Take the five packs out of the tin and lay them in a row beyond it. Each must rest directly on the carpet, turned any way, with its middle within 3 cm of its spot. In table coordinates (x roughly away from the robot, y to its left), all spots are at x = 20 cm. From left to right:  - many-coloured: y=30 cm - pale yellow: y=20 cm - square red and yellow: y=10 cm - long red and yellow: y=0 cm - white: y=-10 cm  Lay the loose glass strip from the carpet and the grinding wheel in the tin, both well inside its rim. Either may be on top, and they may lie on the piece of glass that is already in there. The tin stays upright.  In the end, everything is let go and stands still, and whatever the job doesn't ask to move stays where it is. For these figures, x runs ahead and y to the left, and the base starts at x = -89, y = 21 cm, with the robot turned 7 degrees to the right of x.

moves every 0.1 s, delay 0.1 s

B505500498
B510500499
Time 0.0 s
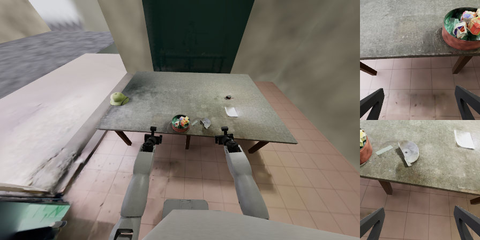C550 R585686360508563577599485501089e576653210 L445688362496563578599512495089e448653212 E500551

B515500500
B518500500
B520500500
B520500501
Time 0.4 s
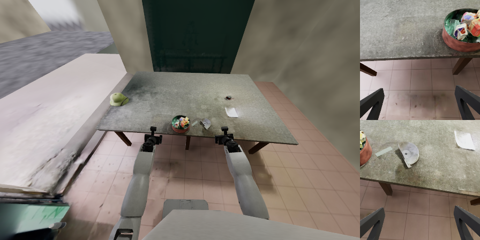C550 R589684365509563577599485501089e580651214 L449686367497563578599512495089e452651216 E500551

B520500501
B520500500
B520500500
B520500500
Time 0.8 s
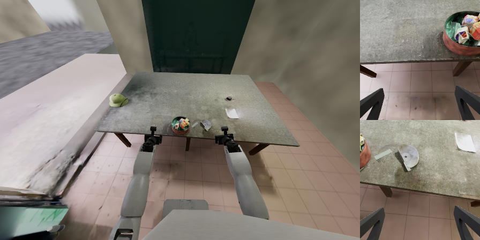C550 R585684364509563577599485501089e576651213 L446686366497563578599512495089e448651215 E500551

B520500500
B520500500
B520499501
B520499501
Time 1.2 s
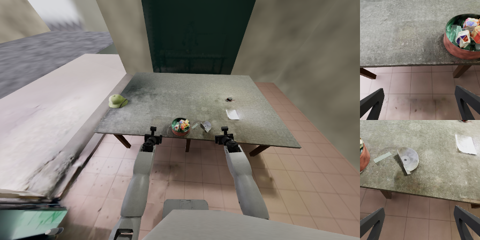C551 R590690361508563577599485502089e581657210 L450691362496563577599512495089e454657211 E500551

B520500500
B520499500
B520499500
B520499500
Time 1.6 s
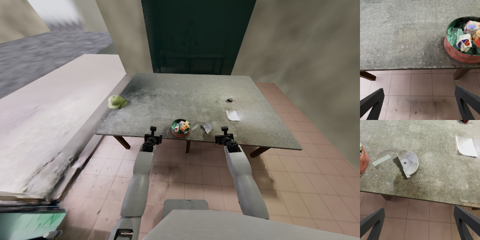C551 R586683359509563577599485501089e577651209 L446685362497563578599512495089e449651211 E500551

B520499500
B520499501
B520499501
B520499500
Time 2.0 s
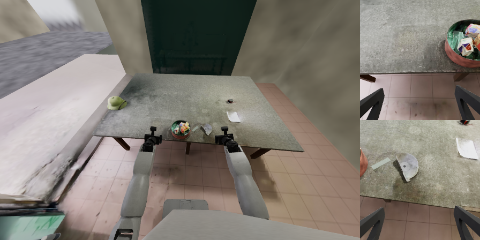C552 R584686358508563577599485502089e576654208 L444688360496563577599512496089e449654209 E500551

B520499500
B520499500
B520499500
B520499501
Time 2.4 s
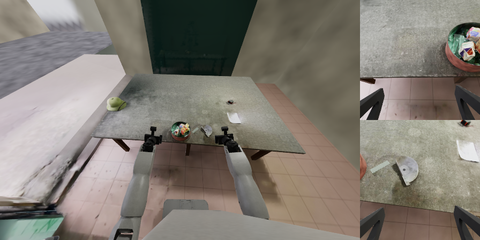C551 R589686356507563578599485503089e583654205 L449688356495563577599512497089e455654205 E500551

B520499501
B519499500
B519499500
B520499501
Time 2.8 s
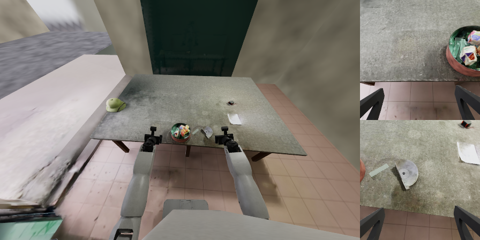C550 R586684365507563578599485503089e580651215 L446686365495563577599512497089e452651214 E500551

B520499501
B520499500
B520499500
B520499501
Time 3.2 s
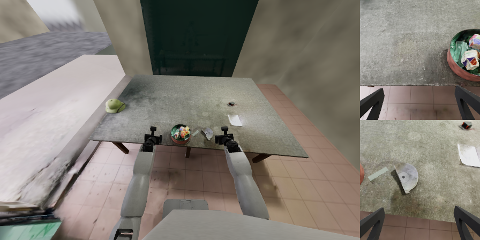C550 R590684361509563577599485501089e580651211 L450686364497563578599512495089e453651213 E500551

B520499501
B520499501
B520499500
B520499500
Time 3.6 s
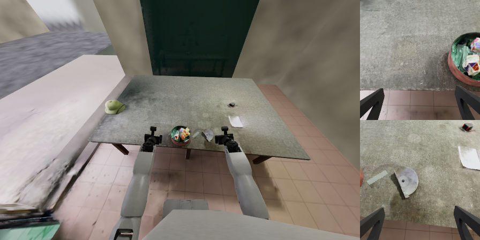C551 R586684361508563577599485502089e578652211 L446686363496563577599512495089e450652212 E500551

B520499501
B520499501
B520499501
B520499500
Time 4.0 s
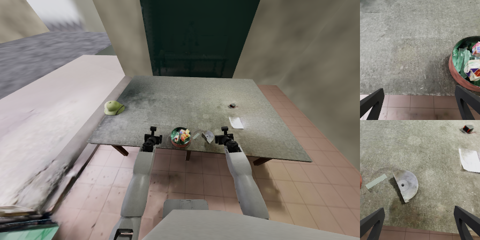C551 R585687363508563577599485502089e577654212 L445689363496563577599512496089e450654212 E500551

B520499500
B520499501
B520499501
B520499500
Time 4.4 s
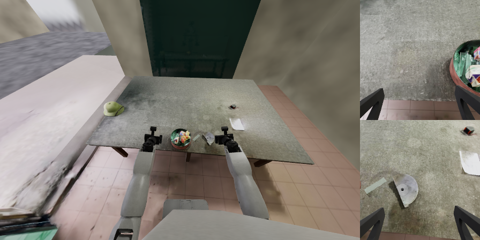C551 R586685361508563577599485502089e578653211 L446687363496563577599512495089e450653212 E500551

B520499500
B520499501
B520499501
B520499500
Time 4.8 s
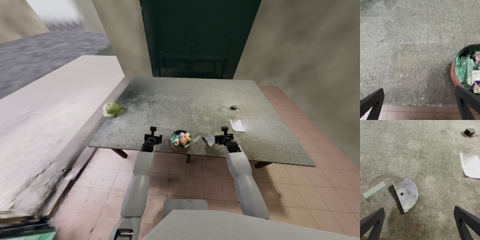C551 R586684360508563577599485502089e577652209 L446686362496563577599512495089e449652211 E500551

B520499500
B520499501
B519499501
B519499500
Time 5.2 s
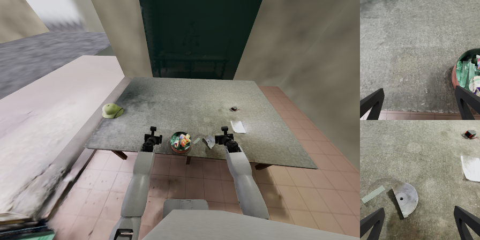C551 R587686359508563577599485502089e579654208 L448688360496563577599512496089e452654209 E500551

B519499500
B520499501
B520499501
B520499501
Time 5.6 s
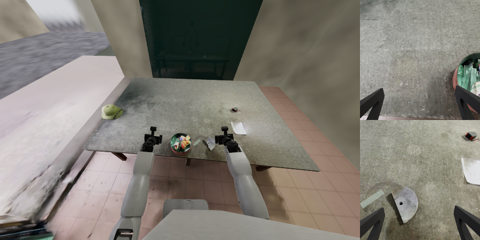C551 R583685356508563577599485502089e575653205 L443687357496563577599512496089e447653207 E500551

B520499500
B520499500
B520499501
B520499501
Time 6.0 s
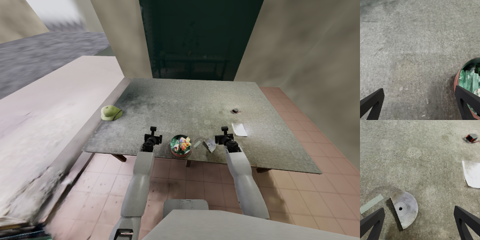C551 R585686359508563577599485501089e577653208 L446688361496563578599512495089e449653210 E500551

B520499500
B520499500
B520499501
B520499501
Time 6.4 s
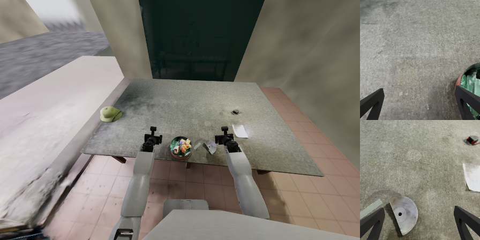C551 R588687359508563577599485502089e579655208 L448689360496563577599512496089e452655209 E500551

B520499501
B520499501
B520499500
B520499500
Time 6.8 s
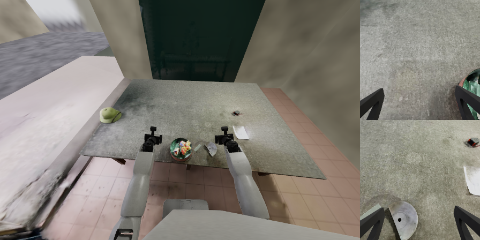C551 R586686361508563577599485502089e578654210 L446688362496563577599512495089e450654211 E500551

B520499501
B520499501
B520499500
B520499500
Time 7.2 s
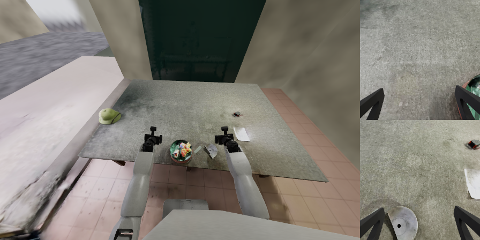C551 R590687360507563577599485502089e583654210 L451689361495563577599512496089e455654210 E500551

B520499501
B520499501
B520499500
B520499500
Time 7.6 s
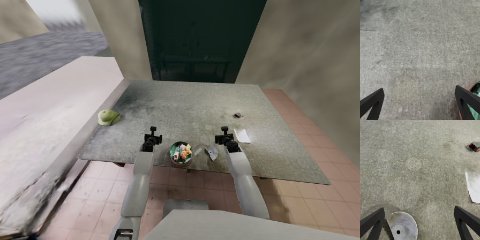C549 R585681367507563578599485503089e579649217 L445683367495563577599512497089e451649216 E500551

B519499501
B519499501
B519499501
B520499501
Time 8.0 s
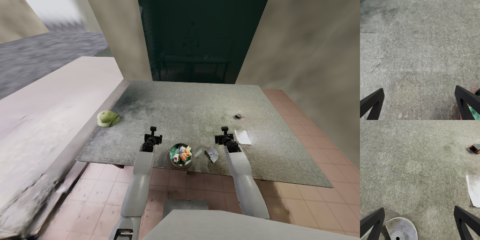C550 R584684362508563577599485502089e577652211 L445686363496563577599512496089e449652212 E500551

B520499500
B520499500
B520499501
B520499501
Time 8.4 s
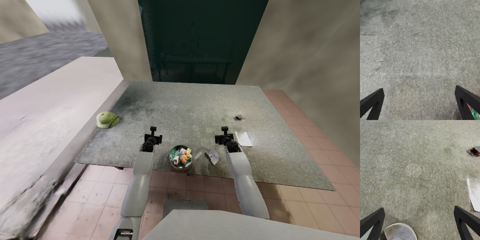C550 R587684361508563577599485502089e578652210 L447686362496563577599512495089e451652211 E500551

B520499500
B520499500
B520499501
B520500501
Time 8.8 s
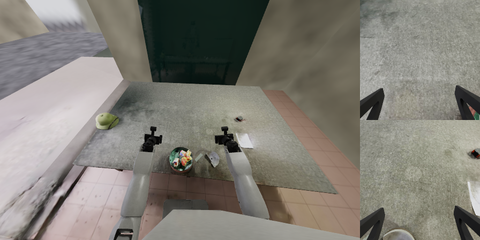C551 R585686359508563577599485502089e576654208 L445688361496563577599512495089e449654210 E500551

B520500501
B520500501
B520499500
B520500500
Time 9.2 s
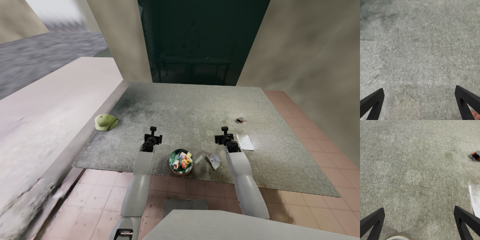C551 R586689362508563577599485501089e577656211 L446691364496563578599512495089e449656213 E500551

B520500501
B520500501
B520500500
B520500500
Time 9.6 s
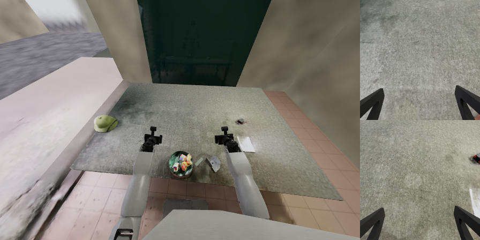C551 R586686358508563577599485501089e577653207 L446688360496563578599512495089e449653209 E500551

B520500501
B520500501
B520500500
B520500500
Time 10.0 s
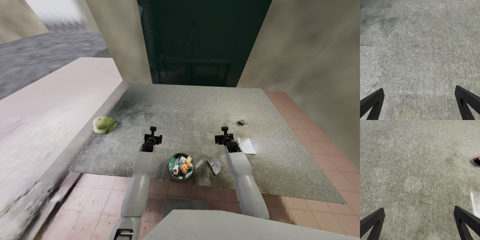C551 R586686355509563577599485500089e576654205 L446688359497563578599512494089e448654208 E500551

B520500501
B520500501
B520500501
B520500500
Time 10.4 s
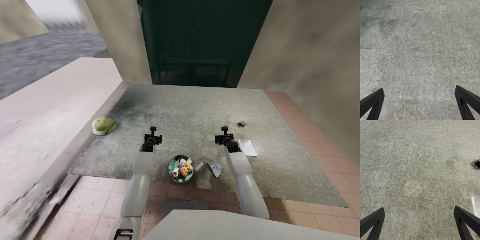C550 R588684362508563577599485502089e579652211 L448686364496563578599512495089e451652213 E500551

B520500500
B520500501
B520500501
B520500500
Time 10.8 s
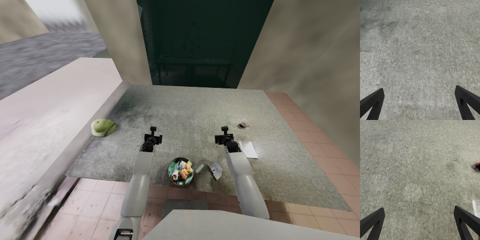C551 R585687359508563577599485502089e578655209 L446689360496563577599512496089e450654210 E500551

B520500500
B520500501
B519500501
B514500500
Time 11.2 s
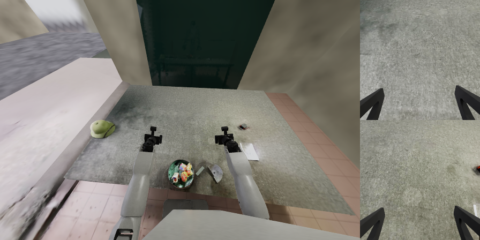C550 R584684359508563577599485502089e576651207 L445685360496563577599512495089e448651209 E500551

B510501500
B505501500
hold
hold
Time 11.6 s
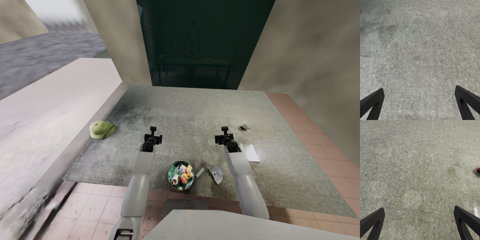C550 R587686361508563577599485502089e578653210 L447688363496563577599512495089e450653211 E500551

hold
L505505490497507497500
L510510480494513493500
L510514472492516493500
L508516470492516494500
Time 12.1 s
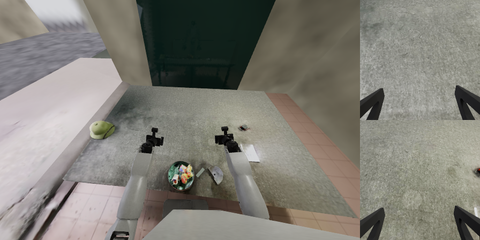C550 R587686361508563577599485502089e578653210 L453690357514567573598502479089e443652209 E500551

L514515471492516493500
L520516472492516493500
L512509483496509496500
L513509485492503498500
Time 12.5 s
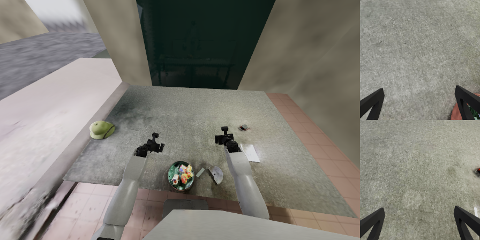C550 R587686361508563577599485502089e578653210 L459695346534572561591491460089e433650205 E500551

L522512481486500498500
L521509485488500497500
L527506488490499497494
L528508486489498498494
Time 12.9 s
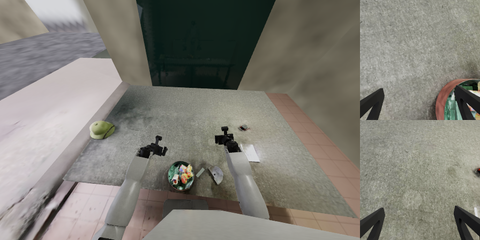C550 R587686361508563577599485502089e578653210 L466701339535581548591482463087e432649206 E500551

L530508485488498497500e445483520
L530511480486501497500e429476530
L518515480484499501500e429472539
L520516479482498501500e443475542
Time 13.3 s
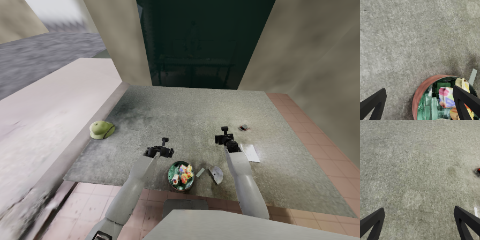C550 R587686361508563577599485502089e578653210 L479703334538584539591473468083e422646212 E500551

L521517479487507502495e448473543
L517516480493515504495e451471544
L509512488499520505495e455469544
L499507497503521506500e462470542
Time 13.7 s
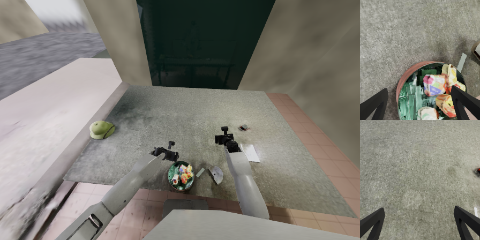C550 R587686361508563577599485502089e578653210 L491710323543588521585469457078e408638225 E500551

L495504505506520506500e470472540
L500502504506520504500e478475538
L503503502505521504491
L502503503505520504491
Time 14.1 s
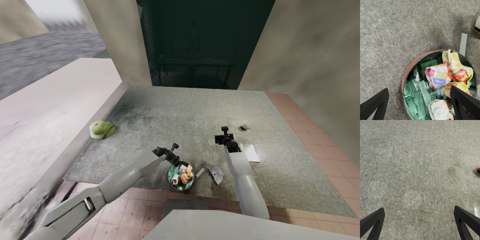C550 R587686361508563577599485502089e578653210 L492712322543589514570477432073e399630238 E500551

L502503504505519503500
L504503502504518503500
L501503503505518504500
L502502503505519503500e496483529
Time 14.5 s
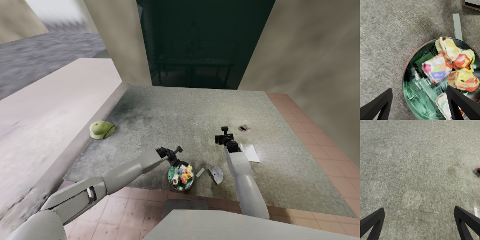C550 R587686361508563577599485502089e578653210 L494715319542590507549484414068e397624248 E500551

L503501503504519502500e498483530
L501501505504520503500
L501500508505519503500
L504500506505519503500
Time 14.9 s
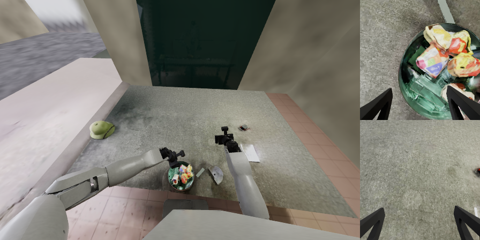C550 R587686361508563577599485502089e578653210 L494718317539592499523489403068e397619258 E500551

L509503501505519502500
L513506497504519502500
L514508494503520502500
L513509494503519502500
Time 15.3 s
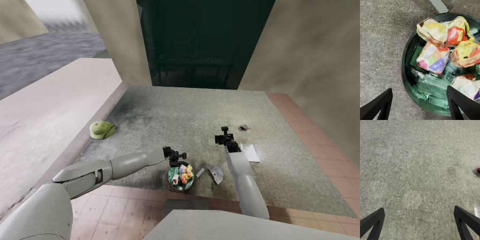C550 R587686361508563577599485502089e578653210 L498721315535593493496494400068e400617265 E500551

L509505499502511501500
L508504500502509501500
L507505499503511501500e509506502
L506506498503511502500e509507500
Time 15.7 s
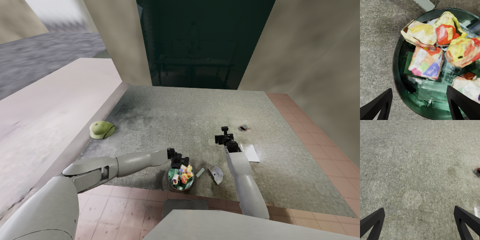C550 R587686361508563577599485502089e578653210 L500724314531595491478498402068e403617269 E500551

L508506493500508501500
L507506492500508501500
L505505495501509501500
L505504499502509501500e507506499
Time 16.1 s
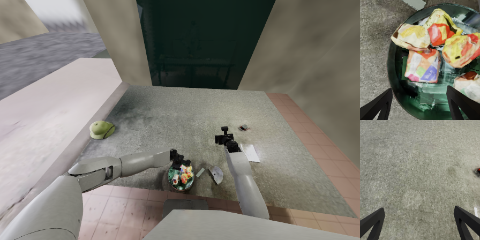C550 R587686361508563577599485502089e578653210 L502726310529595488467498406068e406619269 E500551

L505503501502510501500e508507498
L505503499501506500500
L503504493
L501502496
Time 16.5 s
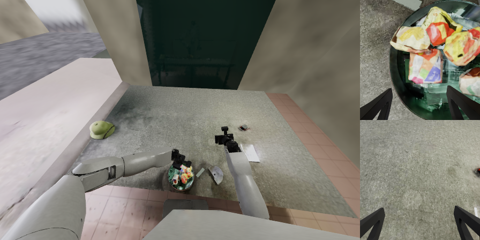C550 R587686361508563577599485502089e578653210 L504726312527596488459500409068e408620270 E500551

hold
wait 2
L502508496500505500500
L504515493500509500500
L507521493500507500500
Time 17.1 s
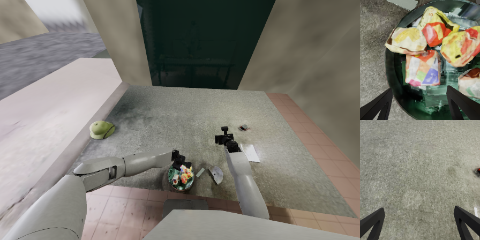C550 R587686361508563577599485502089e578653210 L503730310526596486453500411068e410622269 E500551

L510522495e516517491
L508519496e514517488
L506516492
L503514491
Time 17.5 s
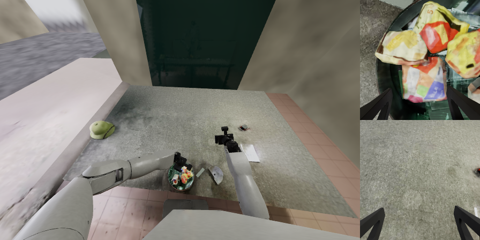C550 R587686361508563577599485502089e578653210 L506737308526596486451500413068e415626268 E500551

L504510498
L504510499
L505510499
L504505500500500500460e506507494
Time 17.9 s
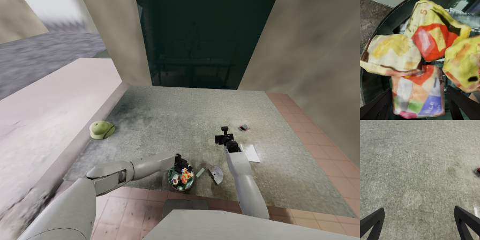C550 R587686361508563577599485502089e578653210 L507741308526596485451500413068e417628267 E500551

L502502498500500500460e503505494
L501502496500500500460
L501501498500500500462
L500500500500500500462
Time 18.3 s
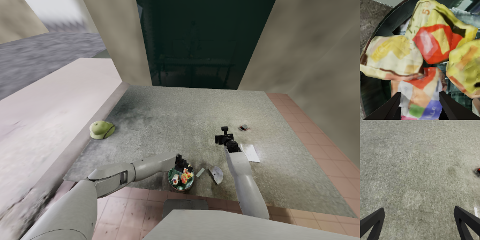C550 R587686361508563577599485502089e578653210 L507742308525596486451500413039e418629266 E500551

L501500500500500500462
L501492500
L500485500
L500475500
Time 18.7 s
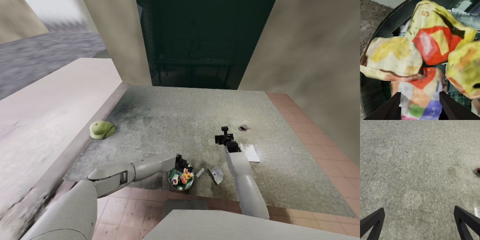C550 R587686361508563577599485502089e578653210 L509740306525596485450500413039e417628266 E500551

L498468503
L497469506
L498472507
L498484504
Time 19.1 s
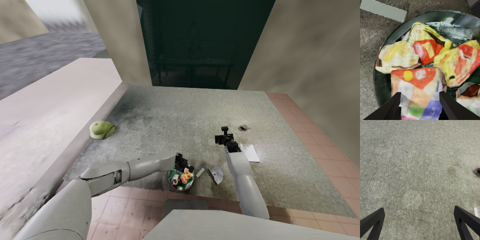C550 R587686361508563577599485502089e578653210 L508729306525596485450500413039e413625267 E500551

L498494502
L498499501
L498499501
hold
L498499501
hold
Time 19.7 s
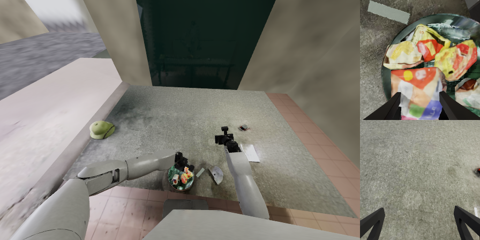C550 R587686361508563577599485502089e578653210 L508727307525596485450500413039e411624267 E500551

hold
hold
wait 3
L490500508500495500490
L480500515500491500490
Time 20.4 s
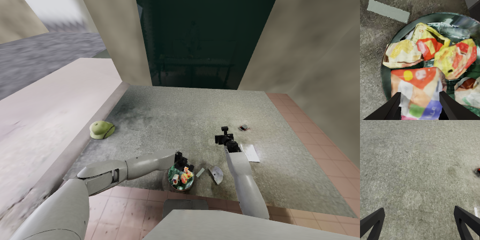C550 R587686361508563577599485502089e578653210 L507727308526595486454500411039e409624266 E500551

L470500521501488500490
L465503521500488501490
L467503520500488500490
L469505519500488500490
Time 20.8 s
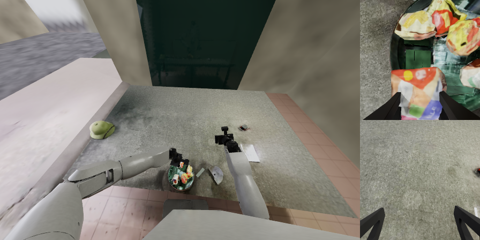C550 R587686361508563577599485502089e578653210 L495727318528595491470500405039e405622264 E500551

L469507519500487501490
L471507517500488501490
L472509518500487500490
L471512518500486500490
